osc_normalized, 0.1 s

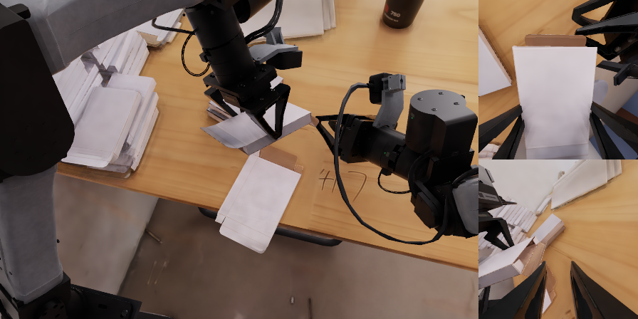R 374 -37 70, 54 76 -37, 48 -64 -60, 36. L 327 74 115, -27 -34 -90, -51 -74 43, 86. Camera 40 -10 558, 43 19 -88, 23 -97 -10

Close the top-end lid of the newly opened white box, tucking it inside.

[-0.026, 0.011, -0.009, -0.058, -0.085, 0.041, 0.26, 0.000, 0.000, 0.000, 0.000, 0.000, 0.000, -0.70]
